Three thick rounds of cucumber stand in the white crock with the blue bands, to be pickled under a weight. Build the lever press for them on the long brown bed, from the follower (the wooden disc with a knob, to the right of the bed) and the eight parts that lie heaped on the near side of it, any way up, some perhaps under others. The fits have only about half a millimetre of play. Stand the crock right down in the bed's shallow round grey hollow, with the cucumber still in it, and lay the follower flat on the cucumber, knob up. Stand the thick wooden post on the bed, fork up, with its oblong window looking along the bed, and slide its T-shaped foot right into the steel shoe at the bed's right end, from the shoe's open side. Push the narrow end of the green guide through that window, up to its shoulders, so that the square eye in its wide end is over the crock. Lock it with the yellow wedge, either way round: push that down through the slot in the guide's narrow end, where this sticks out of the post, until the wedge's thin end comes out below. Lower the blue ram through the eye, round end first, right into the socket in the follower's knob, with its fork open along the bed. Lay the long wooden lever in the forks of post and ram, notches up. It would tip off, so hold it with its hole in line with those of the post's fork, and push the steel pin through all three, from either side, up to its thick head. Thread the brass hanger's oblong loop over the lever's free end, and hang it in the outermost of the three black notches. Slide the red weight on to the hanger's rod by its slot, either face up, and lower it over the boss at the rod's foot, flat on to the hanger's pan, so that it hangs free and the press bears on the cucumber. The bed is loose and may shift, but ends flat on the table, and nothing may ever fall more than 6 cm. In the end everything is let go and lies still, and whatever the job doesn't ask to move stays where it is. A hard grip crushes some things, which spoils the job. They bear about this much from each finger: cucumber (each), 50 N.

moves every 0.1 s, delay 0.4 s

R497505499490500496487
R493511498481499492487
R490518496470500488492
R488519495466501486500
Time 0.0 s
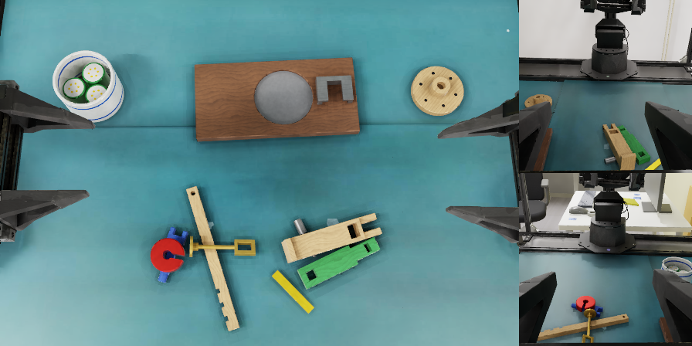C574 R543631287400497498498497600065 L458633290600500501501497400065

R487519494463502485500
R487520493462504484500
R487520493463506484500
R488520493463507484500
R487520492463510484500
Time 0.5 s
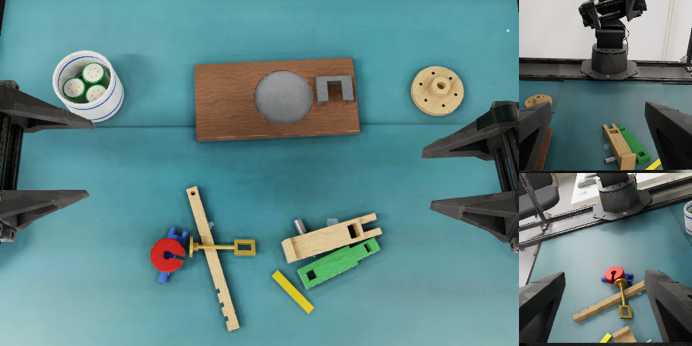C574 R540640287401513499504535594052 L458633290600500501501497400065

R487519493464512483500
R487519493465514483500
R487519495467516483500
R487520495470518483500
R487519495472519483500
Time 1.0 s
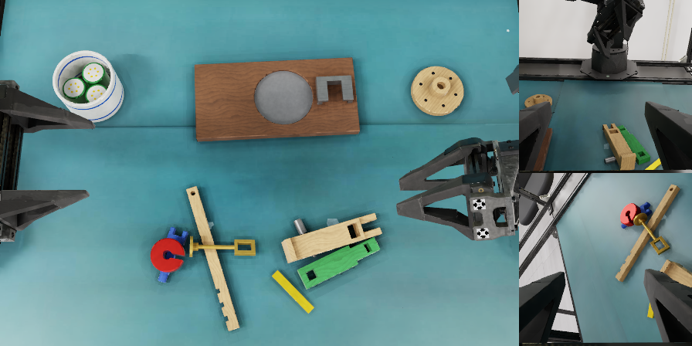C574 R536651286407536498527574561052 L458633290600500501501497400065

R487519494474520483500
R487519493474521483500
R488519493475523483500
R487519493476524483500
R488520493477526483500
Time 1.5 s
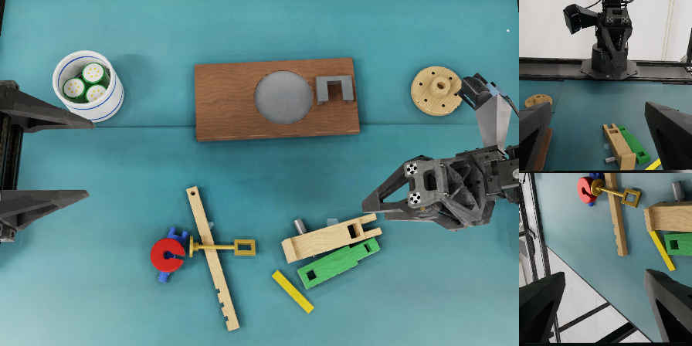C574 R532664284422563497563578495052 L458633290600500501501497400065

R488520493478527484500
R488520493480529484500
R489519494481530484500
R489519493484529485500
R489518494486528486500
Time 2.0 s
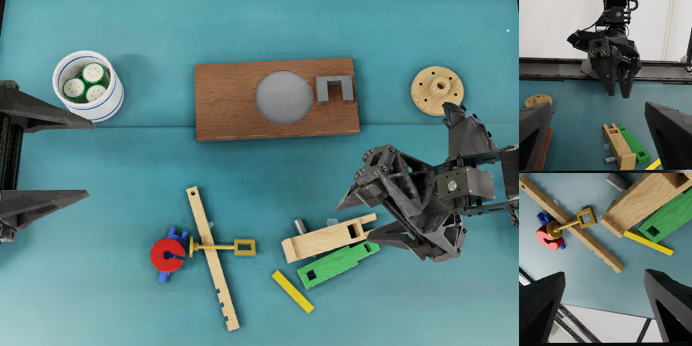C574 R528676283442581497566545440052 L458633290600500501501497400065

R489517494490519491500
R489515494494511495500
R490509495497505498500
R492503496
R494497497
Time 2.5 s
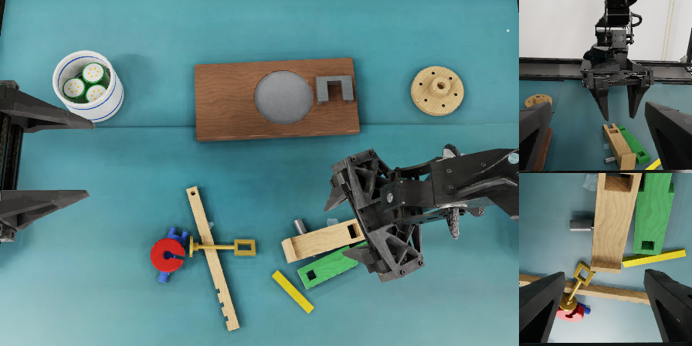C574 R525688283463593496536511407052 L458633290600500501501497400065

R495494497
R495493497
R496493497
R496492497
R496492497
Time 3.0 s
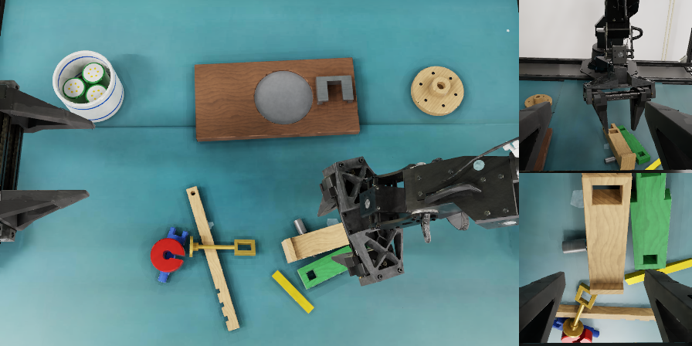C574 R523694282467594496529506405052 L458633290600500501501497400065

R496493497
R498494497
R499495498
R500497499
hold
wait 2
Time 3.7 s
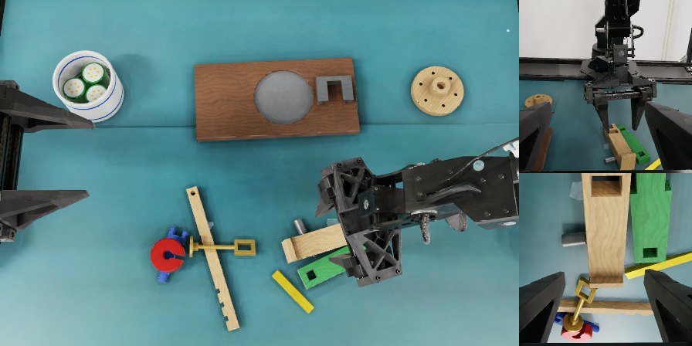C574 R522693281466594495529506405052 L458633290600500501501497400065

hold
R496511501498499499494
R491521501495498499494
R489526502495498498500
R490527503496500498500
R492523502497501499500
R495520501
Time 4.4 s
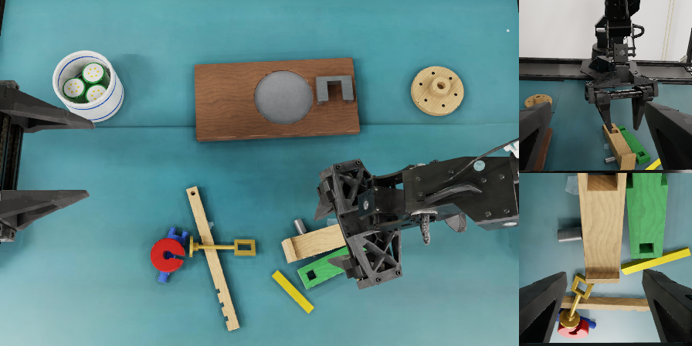C574 R521692281465594494530505405050 L458633290600500501501497400065

R496515503
R497512503
R499508504
R500505504
R501504504
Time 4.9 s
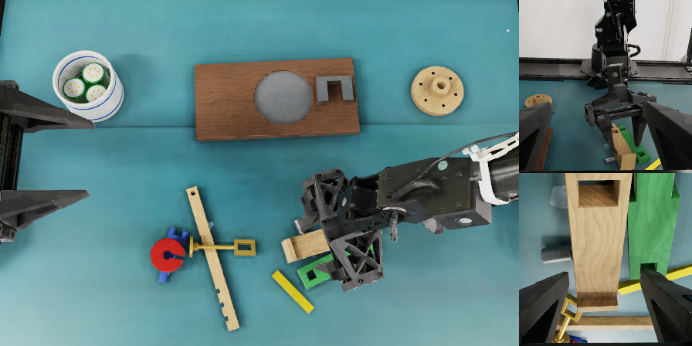C574 R517702279467593488533499406047 L458633290600500501501497400065

R501504504
R501504504
R501504504
R500503503
hold
hold
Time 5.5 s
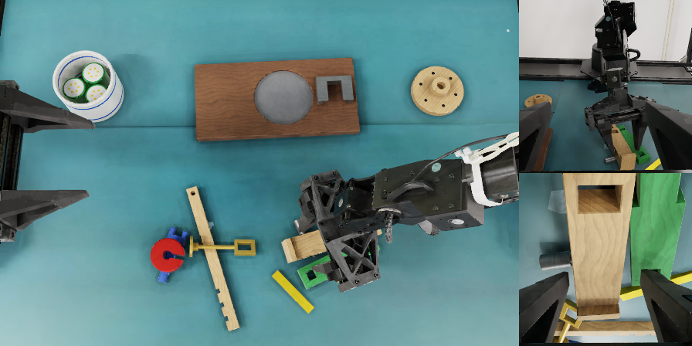C574 R517704279467593488533499406047 L458633290600500501501497400065

hold
hold
R500500500500500500460
R500500500500500500460
R500500500500500500468
R501500500500500499469
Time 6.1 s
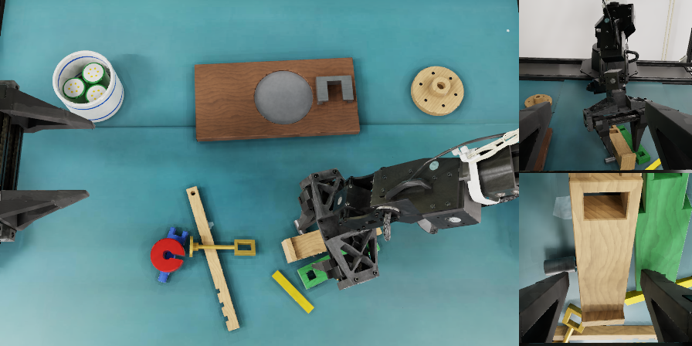C574 R517705280467594488532499405047 L458633290600500501501497400065

R500500500500500500469
R500500500500500500469
R500490500
R500480500
R499468500
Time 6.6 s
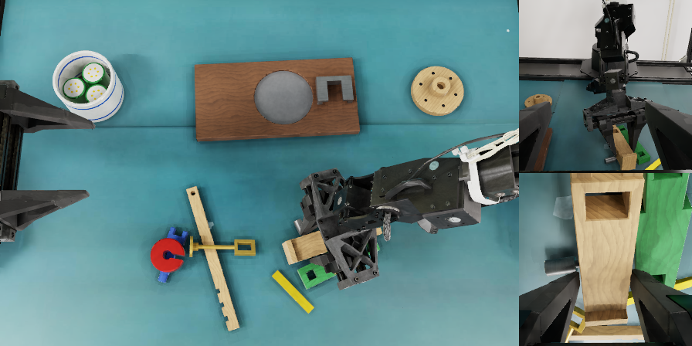C574 R517705280467594488532499405032 L458633290600500501501497400065

R498461500
R498471500
R498483500
R498491500
R498493500
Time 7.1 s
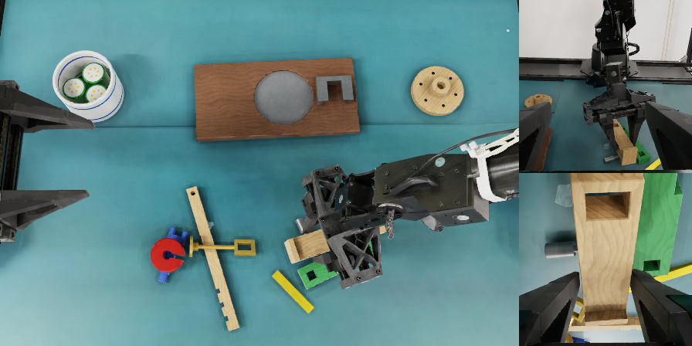C574 R518699280469594488532499405032 L458633290600500501501497400065

R497493500
R498495500
R498497500
hold
hold
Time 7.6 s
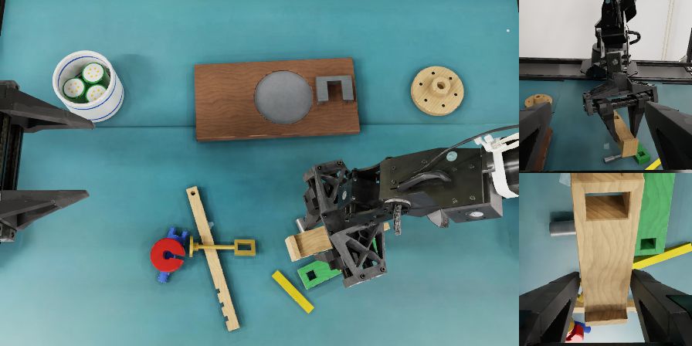C574 R517695280468594488533499405032 L458633290600500501501497400065

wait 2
R505500503506492504490
R509500506512484508490
R510497513518476513490 L511507503507500507500
R510495517522472516490 L522513505515500514500
R509495519525470517490 L534520510522501522500
R509496520527469516490 L540525514527501527500
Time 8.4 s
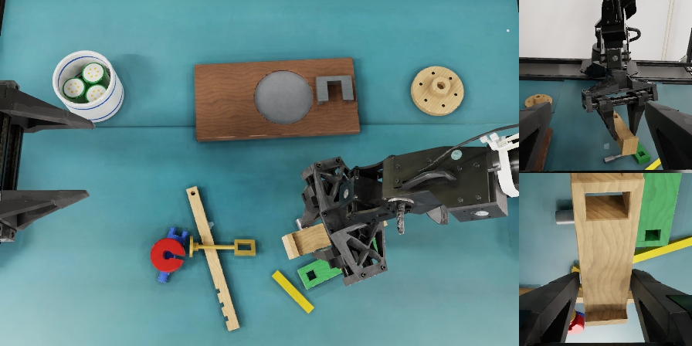C574 R517693281464593490537504407032 L458633290600500501501497400065

R509497521528469515490 L544528515529504529500
R509499521529470514490 L545529515529506529500
R510501521530471512490 L546530512529509528500
R510502521532471511490 L546529510528510527500
R511506520534472509490 L544528510529509526500
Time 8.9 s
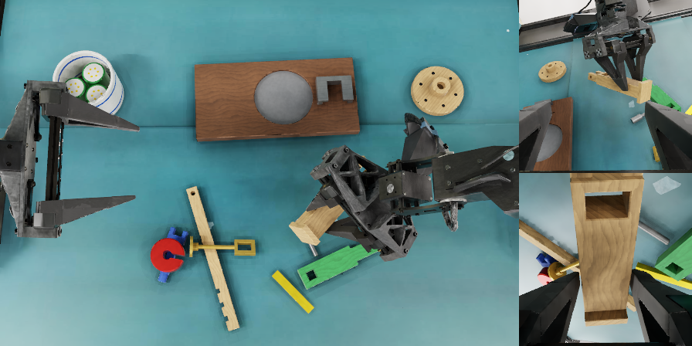C574 R519688288443582501566546441032 L469643292596529502494525403065

R511511520535474508490 L543526511531508524500
R511510522533477507490 L542524513535507520500
R511510523534478507490 L542521515537506517500
R511510523536477506490 L541516513537505513500
R512511522536476506490 L539513512536504510500
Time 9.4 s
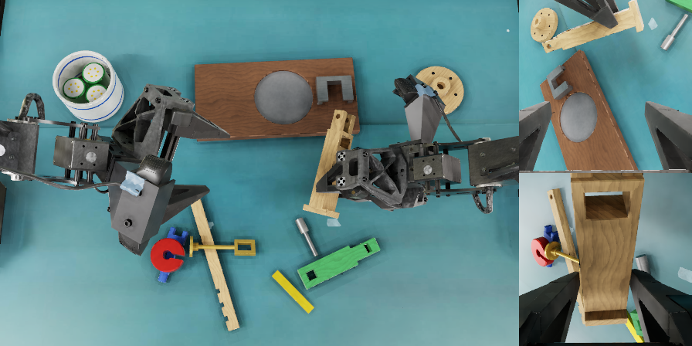C574 R521686297426567507568573507032 L489659297574566513462557427065

R512512522536477506490 L529504508527503505500
R513514522536477505490 L520497506518502502500
R510515524537478506490 L511490505508500498500
R508516527537479508490 L506488504503499497500
R509517526533482509490 L503487502501499496500
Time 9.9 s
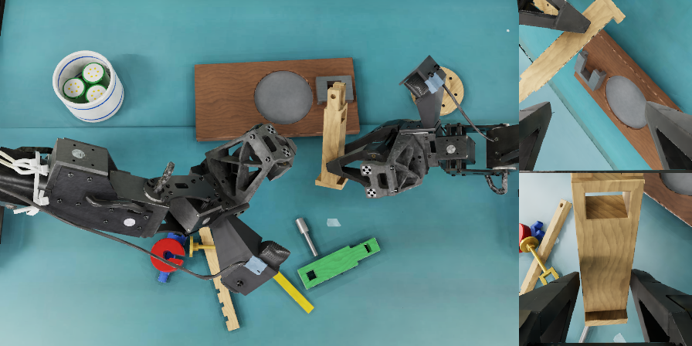C574 R524687308415551512544560567032 L505673301557569544438572468065

R510518525529484510490 L503486502500499496500
R506514521519489507490 L503487501500499496500
R504509517510494505490 L502488501499499497500
R502507512503497502490 L502488501499499497500
R502506509 L501489501
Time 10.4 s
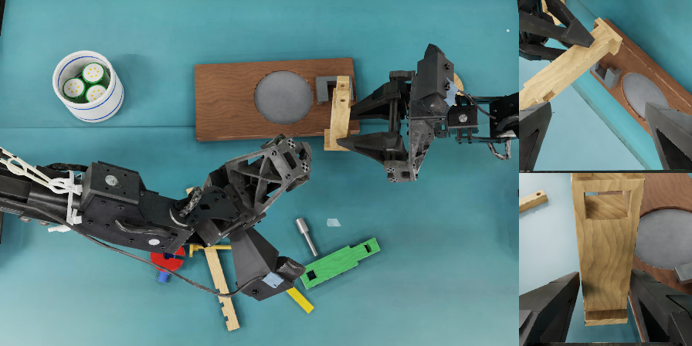C574 R527691321406534507511512599032 L509675302556565550435573479065

R502506506 L500491501
R502506503 L500494501
R502505499 L500497501
R502504498
R503505498
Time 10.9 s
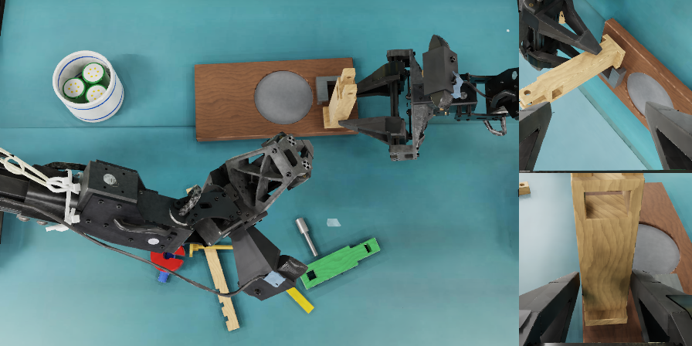C574 R527693328404527504503497600032 L509673303557565550436574478065

R502504498
R502505498
R502503499
R502502499
R502502499
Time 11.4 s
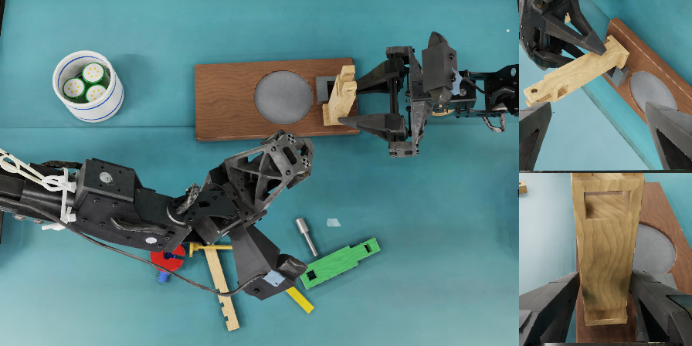C574 R527693329404527503503497600032 L509672302558564550437574477065

R502501499
R501501498
R501501498
hold
hold
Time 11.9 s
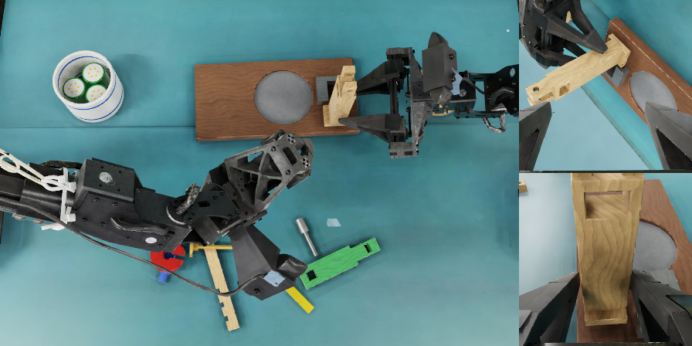C574 R527694329404527503503498600032 L509672302558564550437574477065

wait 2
R500502501
R501505503
R500505504
R499502506
R499500505
R498499505
R498499506
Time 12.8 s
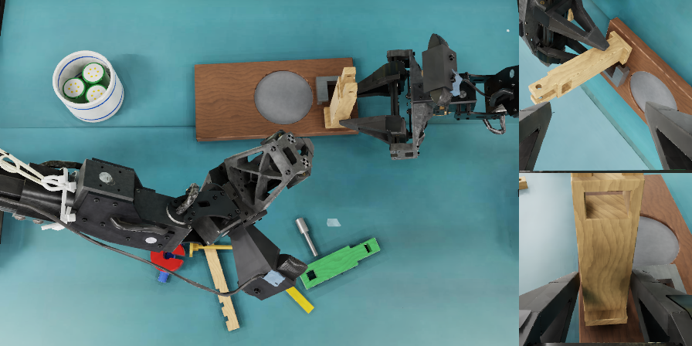C574 R528695329404528503503500600032 L509672302558564550437574477065

R498500505
R498499506
R499499504
R499500503
R499500503
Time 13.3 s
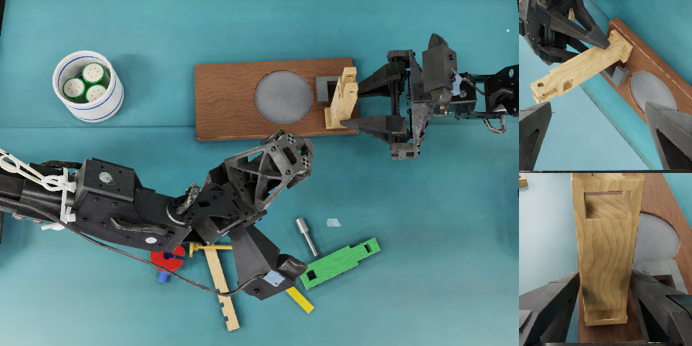C574 R528696329404527503503500600032 L509672302558564550437574477065

R499500502
R500500503
R499499503
R499499504
R499499505
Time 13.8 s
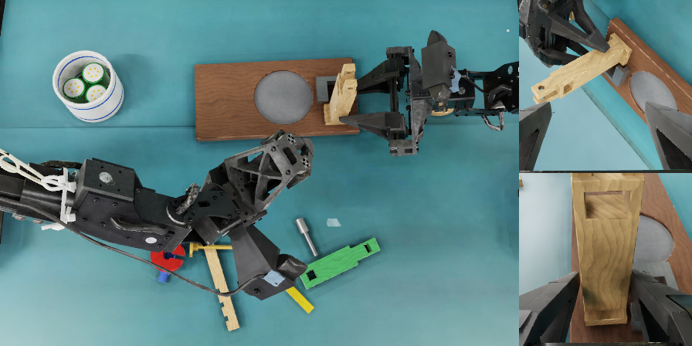C574 R528696330404527503503500600032 L509672302558564550437574477065

R500499505
R500499505
R500499505
R500500505
R500500505
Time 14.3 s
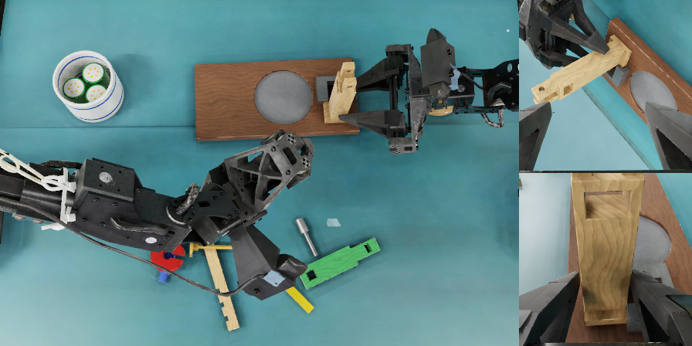C574 R528696331404527503502499600032 L509672302558564550437574477065

R500499505
R501499504
R501499503
R501499503
R501499503
R501500503
R500500502
R500500501
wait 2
R501500497 L481502510494490500460
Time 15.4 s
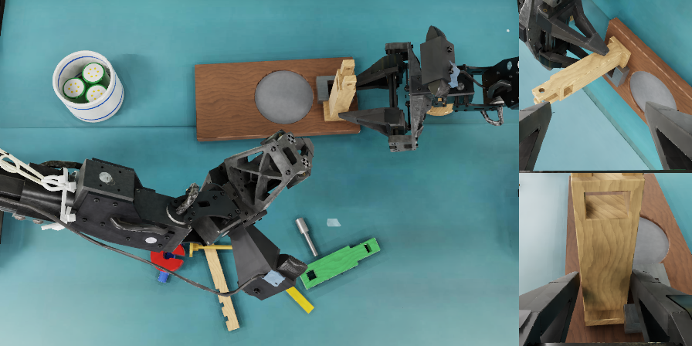C574 R528696332404527503503499600032 L509672302558564550437574477065

R502502494499500499490 L461505520487481501460
R502502494499500499514 L443507528480470502473
R502502493499499499512 L434510532476464502492
R500502498500498500510 L432511530475461502500
R498502501 L433512528475460502500
R498503503 L435512525476460502500
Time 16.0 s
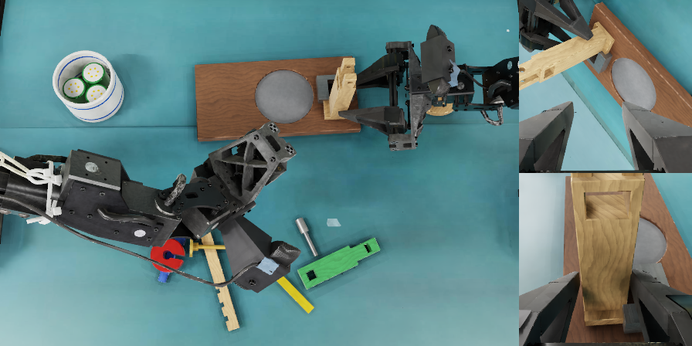C574 R528696333404527504504499600032 L502672306551569551441571462030

R497503503 L437512523476460502500
R498503504 L440512521476460501500
R498502504 L443512520477459501500
R498502504 L446512518477459501500
R498503504 L448512517477459500500
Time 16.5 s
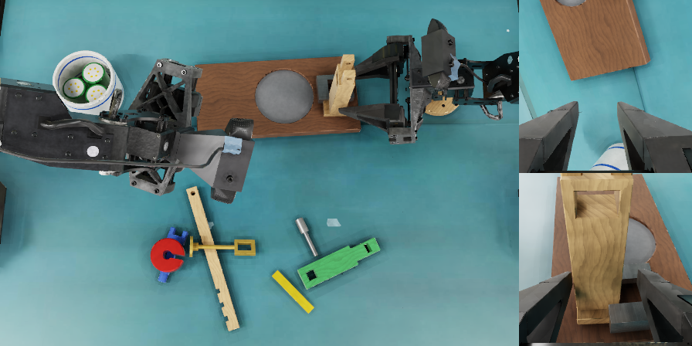C574 R528696336404527504504499600042 L474675318521588543478547414026

R497502503 L453511515479460499500
R498502504 L456512513480461499500
R498503501 L469518507484472500500
R498503500 L479525503488481501500
R499503499 L489524500493491502500
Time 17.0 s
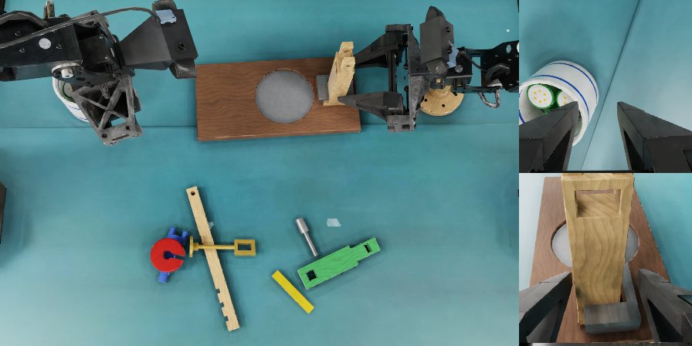C574 R528696340404527504504499600042 L451677328503599517537515408026

R499502500 L494521498496496502500
R499502499 L498513499498499502500
R499502499 L500507501499500502500
R499502499 L500505500
R499502499 L500505500
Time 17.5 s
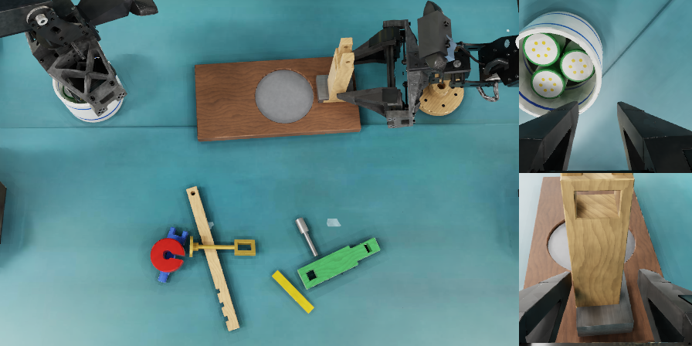C574 R527696341404527503502499600043 L441682331502600501565500424026

L501505500
L501506499
L501506500
L500506499
L500504499
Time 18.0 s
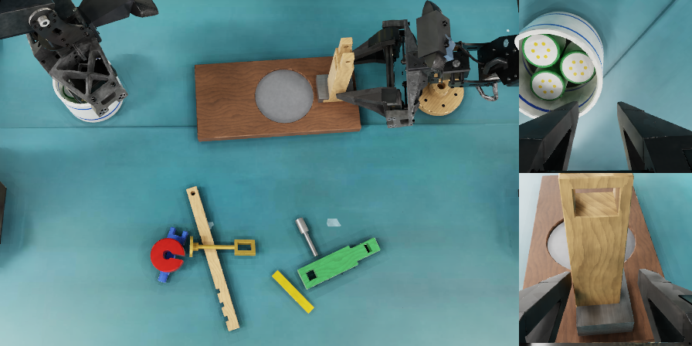C574 R527696341404527502502499600043 L441683332501600501566500425026

L501502500
hold
hold
hold
hold
R509495496501499500500 L499512499500499500500
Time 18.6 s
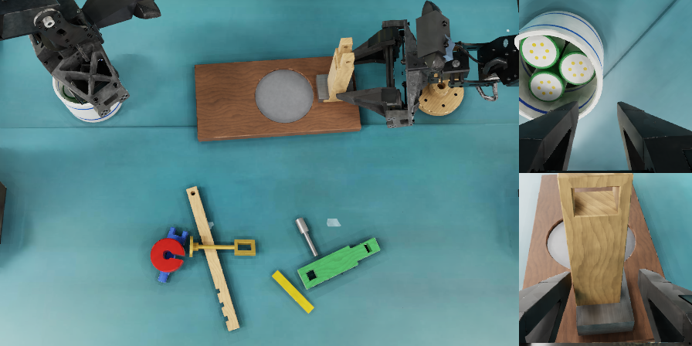C574 R527697341404527502502499600043 L441684332500600500566500425026

R518490493501498500500 L499524500500498501500
R529484493 L499529500500497501500
R534480494 L499528500
R524486495 L498523499
R512493494 L497519498
R504497491 L495515497
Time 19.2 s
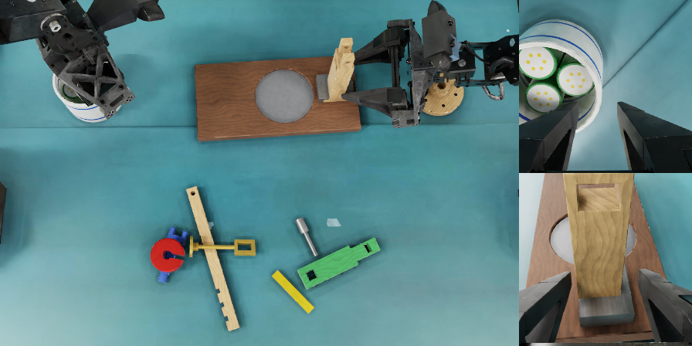C574 R530695341404528502502499600043 L442688332501600501567500426026

R502497492 L495511497
R501497493 L495507497
R501498493 L495505497
R501499495 L495503497
R501499497 L495503496
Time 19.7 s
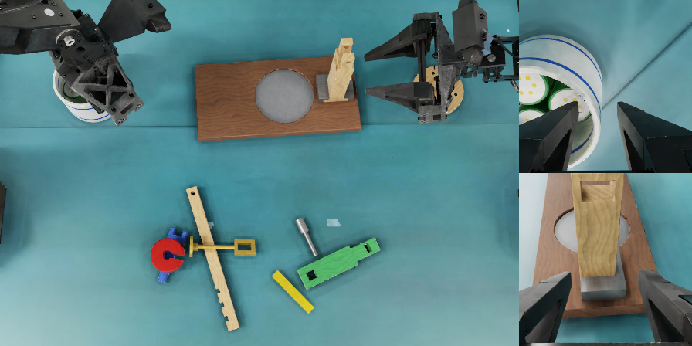C574 R537692341404528502502498600043 L443696333501600501568500427026

L495503497
L496502498
L498501498
hold
hold
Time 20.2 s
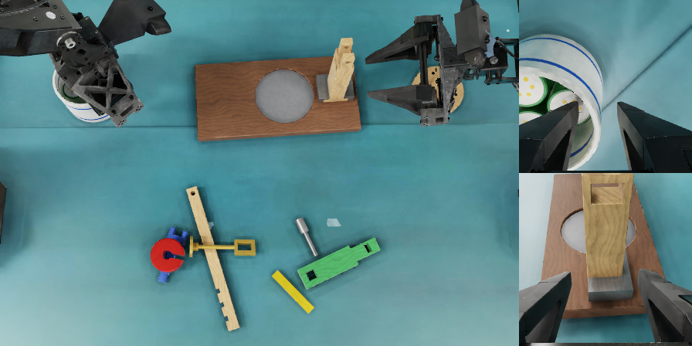C574 R538691340404527501501498600043 L443697333500600501568500427026

hold
hold
L500499500500500500474
L500499500500500500474
L500499500500500500487
hold
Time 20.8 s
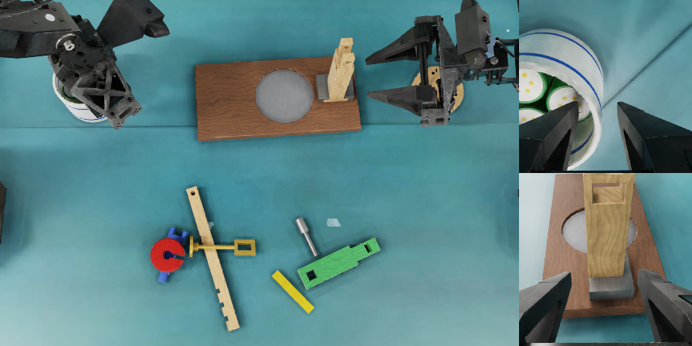C574 R538691339404527501501499600043 L442698332500600500568500427026

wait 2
L501489501
L501480501
L503469502
L504464503
L504474503
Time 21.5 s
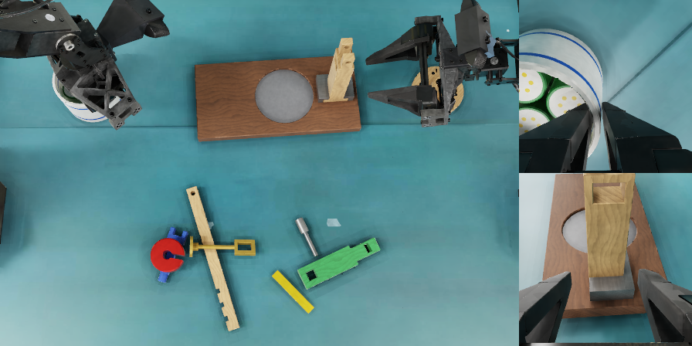C574 R538691339404527501501499600043 L441698332499600500568501427005

L503486503
L505493503
L504495503
L505495503
L505495503
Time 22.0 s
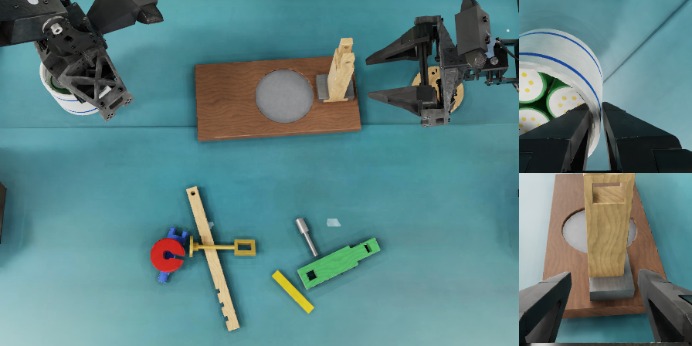C574 R538691339404527501501499600043 L441688331498600499568501427005

L504496503
L502498501
hold
hold
hold
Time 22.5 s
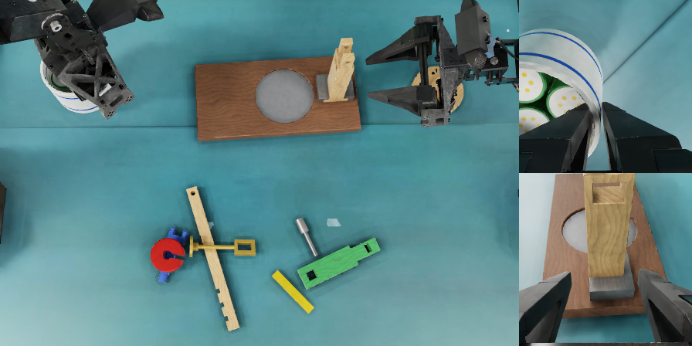C574 R538691339404527501501499600043 L441687332499600500568501427005

hold
R501496497509495498500 L516502499499511501496
R503492495519492496500 L531505498498521503496
R505488491530487494500 L552507495496532504496
R506486489536484494500 L565506493495538503496
R506486487538482494500 L573505492496541502496
R505486486538482494500 L575504493497542501496
R506486486538482493500 L577503494498541499496
